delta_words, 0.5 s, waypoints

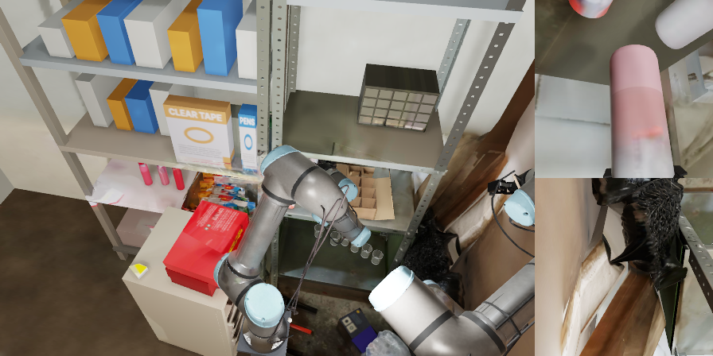R 724 879 738, 10 87 48, -98 0 21, 88. L 192 1135 1141, -31 37 88, -94 0 -33, 36. Camera 1297, 0 74 68, 100 0 0

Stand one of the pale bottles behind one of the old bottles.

L left 67 up 14 near 150 tipnear 14 cw 12 tipright 28 close 19
